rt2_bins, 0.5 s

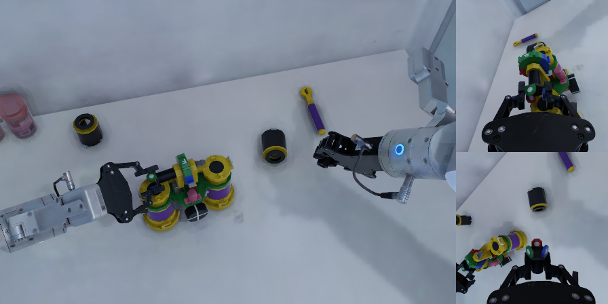R 526 -222 174, 55 28 -79, -37 -76 -53, 17. L 566 37 128, 30 -93 -22, -85 -15 -50, 25. Camera 205 -3 744, 53 -12 -84, -21 -98 0

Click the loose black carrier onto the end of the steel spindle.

0 157 179 129 176 112 75 255 128 128 128 128 128 128 255
